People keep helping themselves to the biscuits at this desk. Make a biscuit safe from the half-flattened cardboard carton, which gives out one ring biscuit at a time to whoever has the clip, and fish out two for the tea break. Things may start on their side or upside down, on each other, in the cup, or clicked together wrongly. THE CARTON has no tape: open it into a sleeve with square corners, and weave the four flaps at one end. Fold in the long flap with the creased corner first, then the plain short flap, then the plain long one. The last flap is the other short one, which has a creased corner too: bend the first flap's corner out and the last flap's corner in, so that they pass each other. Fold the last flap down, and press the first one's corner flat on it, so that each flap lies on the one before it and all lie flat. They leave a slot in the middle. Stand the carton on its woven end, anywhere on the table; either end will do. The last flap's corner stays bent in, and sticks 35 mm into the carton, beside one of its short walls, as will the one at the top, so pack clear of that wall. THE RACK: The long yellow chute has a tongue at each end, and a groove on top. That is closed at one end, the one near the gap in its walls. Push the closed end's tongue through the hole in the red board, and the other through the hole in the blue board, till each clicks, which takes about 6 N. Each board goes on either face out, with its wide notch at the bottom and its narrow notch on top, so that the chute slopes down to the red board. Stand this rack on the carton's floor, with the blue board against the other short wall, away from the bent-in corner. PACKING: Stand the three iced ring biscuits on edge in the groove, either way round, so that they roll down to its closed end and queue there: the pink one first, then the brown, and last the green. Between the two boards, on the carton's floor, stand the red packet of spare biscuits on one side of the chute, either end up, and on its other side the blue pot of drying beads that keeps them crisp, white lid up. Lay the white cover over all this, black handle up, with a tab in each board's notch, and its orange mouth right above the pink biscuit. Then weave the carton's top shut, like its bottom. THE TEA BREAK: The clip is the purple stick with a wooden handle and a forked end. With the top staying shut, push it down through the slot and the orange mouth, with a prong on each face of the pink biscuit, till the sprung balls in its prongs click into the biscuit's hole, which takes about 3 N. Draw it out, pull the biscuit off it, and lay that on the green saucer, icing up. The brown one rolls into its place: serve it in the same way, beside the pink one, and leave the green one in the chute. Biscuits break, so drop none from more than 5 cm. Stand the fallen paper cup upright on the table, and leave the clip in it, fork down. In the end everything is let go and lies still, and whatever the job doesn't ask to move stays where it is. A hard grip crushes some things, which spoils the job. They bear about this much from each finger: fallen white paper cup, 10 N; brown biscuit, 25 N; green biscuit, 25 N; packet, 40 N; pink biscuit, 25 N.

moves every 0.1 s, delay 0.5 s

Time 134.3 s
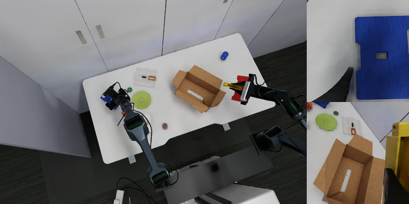C574 R596757343432559543519457588017 L436849356460586532563500578096

R481537515515494490490
R477536508515492492490
R475535502516490493490
R476527499516490495490
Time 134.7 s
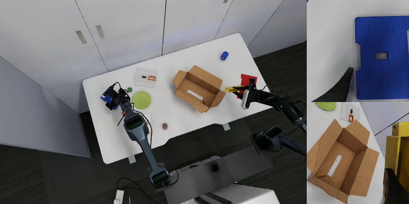C574 R598766342437561548505441581017 L436849356460586532563500578096

R475524493516488496490
R475521488514487497490
R476518486513487498490
R483510491509491500490
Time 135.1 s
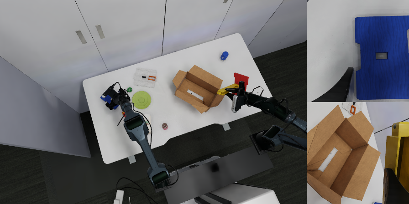C574 R593778344438561550494433574017 L436849356460586532563500578096

R486506490508491501490
R487505489506492501490
R487505487506491501490
R488505489505492501490
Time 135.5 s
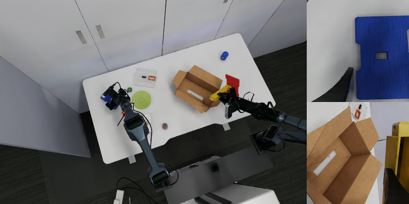C574 R586787341435557551482424562017 L436849356460586532563500578096

R489503491505493501490
R490503491504494501490
R490503491504494501490
R491503491504494501490
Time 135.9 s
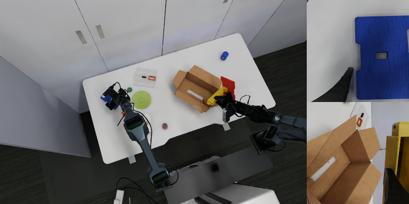C574 R583791337431554549477420555017 L436849356460586532563500578096

R491503492504494501490
R492501494504495501490
R493500496503496501490
R494499497502497501490
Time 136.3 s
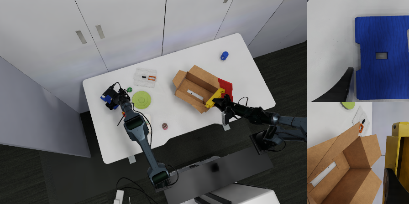C574 R581792334428552546474419552017 L436849356460586532563500578096

R495500497502497501490
R495500497502498501490
R495499497
R497499498
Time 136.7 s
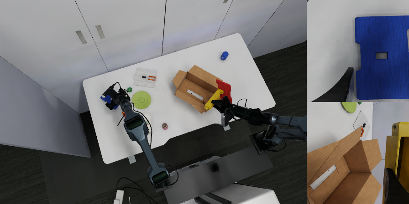C574 R580793333427551545473417549017 L436849356460586532563500578096

hold
hold
hold
hold
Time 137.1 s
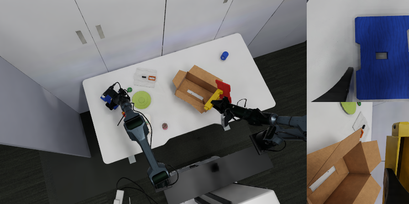C574 R578793332426550544472417548017 L436849356460586532563500578096

L494510503
L489519506500499499500
L487522508
L488518507
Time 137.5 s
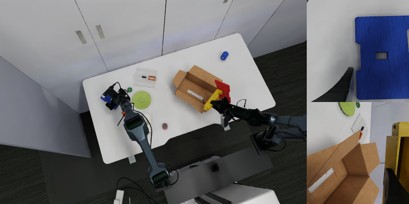C574 R578793332425549544473416547017 L436849356460586532563500578096

L489513506
L493507505
L494505504
L494505504
